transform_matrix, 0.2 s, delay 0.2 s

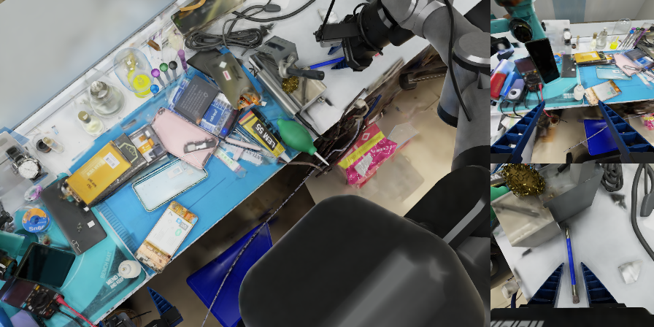R 357 -457 12, 22 34 -91, 84 -54 0, 33. L 246 225 145, 81 -10 -58, -13 -99 0, 101. Camera 155 13 1157, 14 -13 -98, -68 -73 0
right matrix: 0.496 0.840 0.219 0.357 0.769 -0.542 0.340 -0.457 0.404 0.000 -0.915 0.012; gripper: 0.033
left matrix: 0.575 -0.127 0.808 0.246 -0.076 -0.992 -0.102 0.225 0.815 -0.003 -0.580 0.145; gripper: 0.101

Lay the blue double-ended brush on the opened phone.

right matrix: 0.496 0.840 0.220 0.356 0.769 -0.542 0.340 -0.456 0.405 0.000 -0.914 0.012; gripper: 0.000
